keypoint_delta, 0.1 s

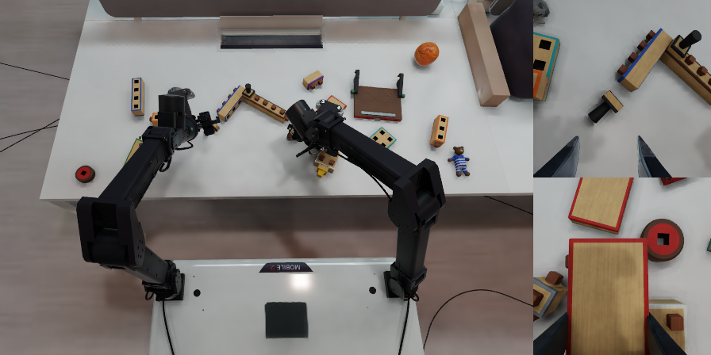R 159 836 450, 22 87 44, 90 -1 -44, 63. L -184 798 474, 19 76 62, 95 -30 8, 48. Camera 907, 1 93 36, 100 -1 0

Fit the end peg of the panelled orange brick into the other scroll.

R500500500537500482463500518 L502499511478515500474515472
